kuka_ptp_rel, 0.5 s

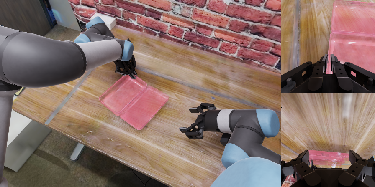R joints -191 -71 124 -142 -45 85, 521 -35 96, 12 70 -71, -99 12 -5, 85. L joints -176 -44 80 -112 -132 110, 678 267 44, -13 -68 -72, -98 18 0, 8. Camera 120 -20 793, 52 23 -82, 41 -91 0

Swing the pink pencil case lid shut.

R: PTP_REL {A1 0.23, A2 6.66, A3 3.42, A4 -16.03, A5 3.61, A6 10.59}
L: PTP_REL {A1 -4.60, A2 -0.15, A3 2.19, A4 -6.27, A5 -0.87, A6 -6.20}
L: GRIP(0.0)
